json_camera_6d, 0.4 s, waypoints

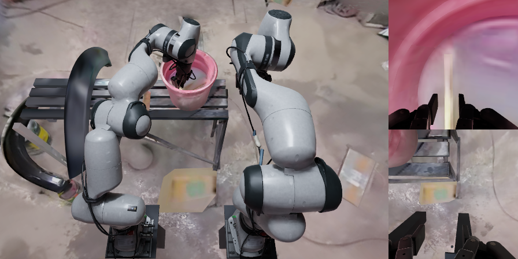R 225 -158 978, -7 51 86, 100 4 6, 56. L -77 -220 1211, -19 62 76, 64 -51 58, 32. Camera 2039, 0 -47 -88
{"right": {"position": [0.225, -0.158, 0.978], "rotation": [0.004, -0.859, 0.512, 0.997, 0.040, 0.060], "gripper": 0.056}, "left": {"position": [-0.077, -0.220, 1.211], "rotation": [-0.746, -0.596, 0.299, 0.637, -0.507, 0.580], "gripper": 0.032}}

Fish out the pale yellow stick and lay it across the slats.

{"right": {"position": [0.225, -0.158, 0.978], "rotation": [0.004, -0.859, 0.512, 0.997, 0.040, 0.060], "gripper": 0.055}, "left": {"position": [-0.075, -0.213, 1.212], "rotation": [-0.742, -0.593, 0.312, 0.642, -0.495, 0.586], "gripper": 0.033}}
